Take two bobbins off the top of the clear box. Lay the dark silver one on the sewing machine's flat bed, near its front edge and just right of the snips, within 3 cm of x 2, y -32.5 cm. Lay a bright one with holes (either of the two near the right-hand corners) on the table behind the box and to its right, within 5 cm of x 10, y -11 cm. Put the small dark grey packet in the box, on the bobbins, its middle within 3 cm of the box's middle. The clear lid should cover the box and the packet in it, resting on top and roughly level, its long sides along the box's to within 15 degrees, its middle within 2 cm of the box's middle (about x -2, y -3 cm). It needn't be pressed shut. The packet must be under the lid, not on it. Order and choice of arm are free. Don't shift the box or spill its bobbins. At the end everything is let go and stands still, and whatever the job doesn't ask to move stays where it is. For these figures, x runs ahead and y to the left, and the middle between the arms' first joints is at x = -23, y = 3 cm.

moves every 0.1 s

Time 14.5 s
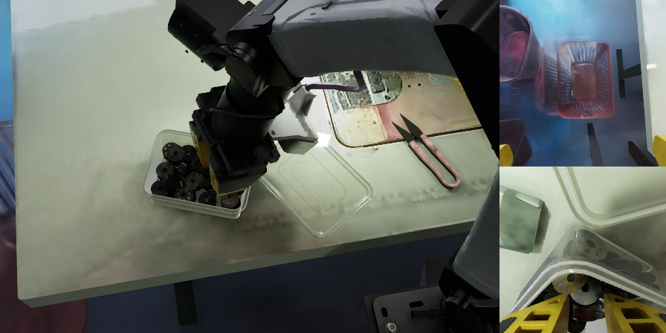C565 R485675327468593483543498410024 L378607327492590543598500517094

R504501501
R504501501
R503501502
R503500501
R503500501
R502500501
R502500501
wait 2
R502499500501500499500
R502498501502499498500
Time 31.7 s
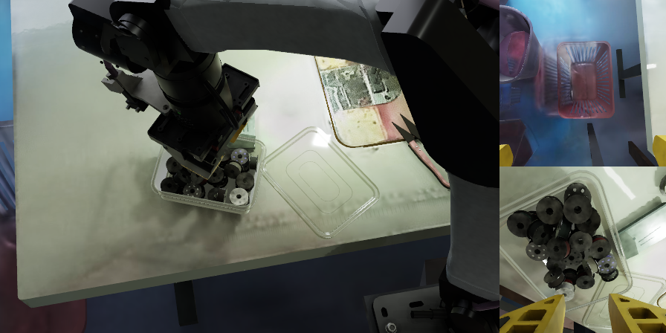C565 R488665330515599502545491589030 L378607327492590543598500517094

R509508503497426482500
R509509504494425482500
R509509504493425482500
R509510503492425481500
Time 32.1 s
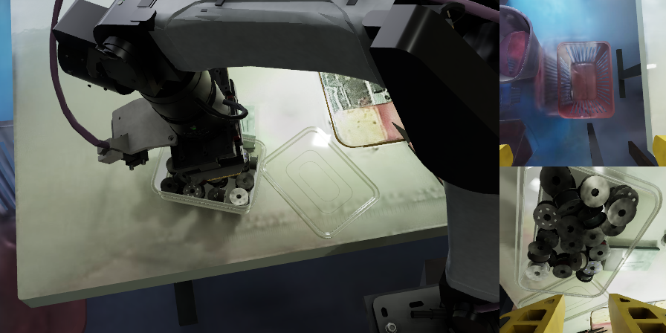C565 R489664331521597514475492597030 L378607327492590543598500517094

R509511501492426481494
R509512500492427481494
R507511501493439484500
R505508502495450488500
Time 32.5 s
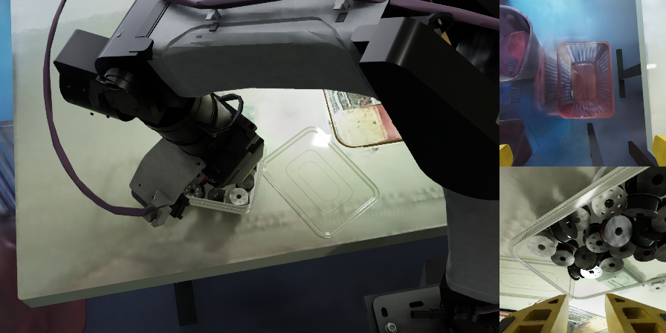C565 R491667332525594521422506562025 L378607327492590543598500517094

R503509502497468493500
R503512500499480495500
R502513499499489496500
R503512498500493497500
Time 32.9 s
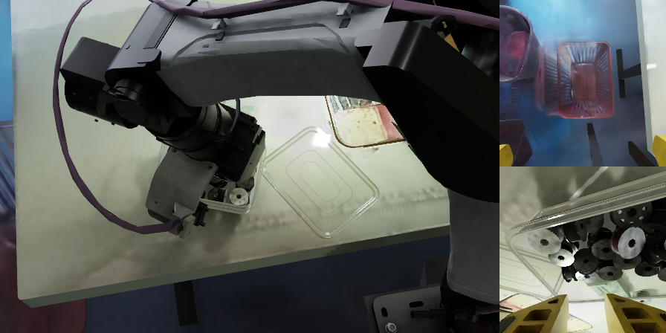C565 R491669332522594525412509546025 L378607327492590543598500517094

R503510498500495497500
R505509497499496496500
R504507497499497496500
R505506497499497496500
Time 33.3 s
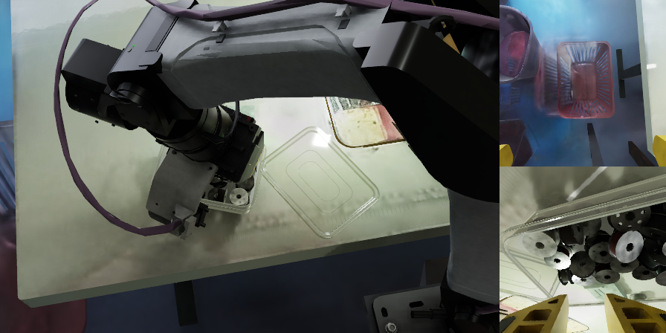C565 R490670333521594525411508545025 L378607327492590543598500517094

R505506497499498496500
R505506497499498496500
R505506497499498496500
R505506497499498496500
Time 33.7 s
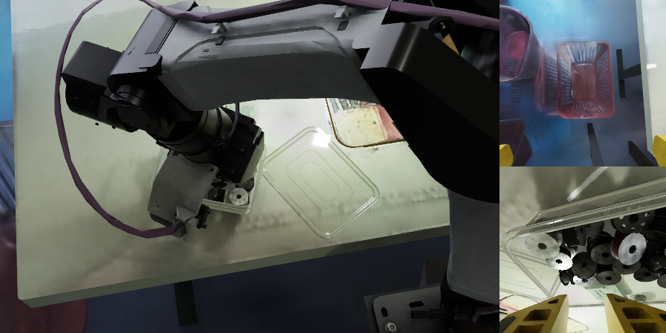C565 R491670332522594525411509544025 L378607327492590543598500517094

R504505498499499497500
R503504499
R502503499
R502502500
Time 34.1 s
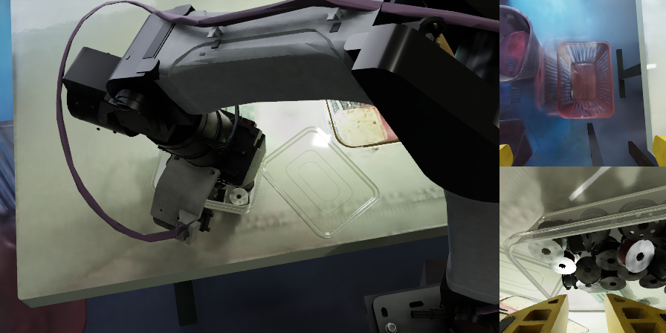C565 R491671332524594525410511543025 L378607327492590543598500517094

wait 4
R500502500
R500504501
R500506501
R499507501
